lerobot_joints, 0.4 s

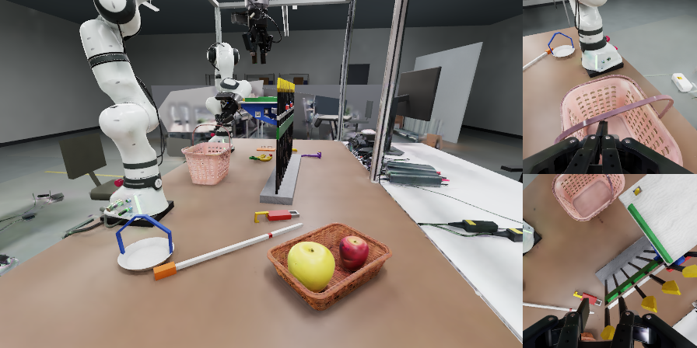R joints 6 -13 21 -92 7 82 -113, 395 -264 574, 3 4 -100, 63 78 5, 40. L joints -86 -7 16 -142 -84 147 118, 133 -29 281, -32 -72 -62, -91 41 -1, 0. Camera 556 -1301 454, -14 94 -32, 99 14 0
{"right_j1.pos": 5.6, "right_j2.pos": -13.4, "right_j3.pos": 21.1, "right_j4.pos": -91.9, "right_j5.pos": 7.3, "right_j6.pos": 81.5, "right_j7.pos": -112.6, "right_grip.pos": 45, "left_j1.pos": -85.9, "left_j2.pos": -7.3, "left_j3.pos": 15.8, "left_j4.pos": -142.3, "left_j5.pos": -84.0, "left_j6.pos": 147.2, "left_j7.pos": 117.6, "left_grip.pos": 0}

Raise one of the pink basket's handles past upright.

{"right_j1.pos": 5.6, "right_j2.pos": -13.4, "right_j3.pos": 21.1, "right_j4.pos": -91.9, "right_j5.pos": 7.3, "right_j6.pos": 81.5, "right_j7.pos": -112.6, "right_grip.pos": 46, "left_j1.pos": -86.6, "left_j2.pos": -2.3, "left_j3.pos": 15.0, "left_j4.pos": -137.3, "left_j5.pos": -82.6, "left_j6.pos": 148.1, "left_j7.pos": 113.9, "left_grip.pos": 0}
